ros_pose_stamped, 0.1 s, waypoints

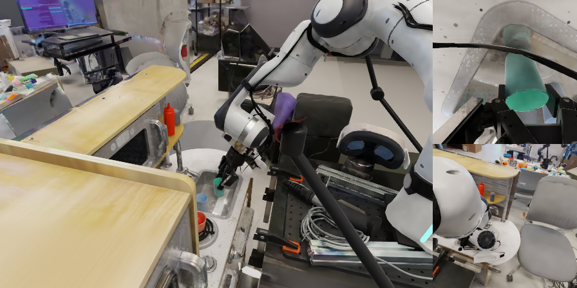R 567 -200 67, 41 25 -88, -51 86 1, 49. Camera 312 586 747, 28 -81 -52, -95 -32 0
pose: {position: {x: 0.5670, y: -0.2001, z: 0.0671}, orientation: {x: -0.254, y: 0.935, z: 0.069, w: 0.236}}
gripper: {position: 0.0485}

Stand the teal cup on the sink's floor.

pose: {position: {x: 0.5702, y: -0.1975, z: 0.0617}, orientation: {x: -0.252, y: 0.933, z: 0.069, w: 0.248}}
gripper: {position: 0.0091}
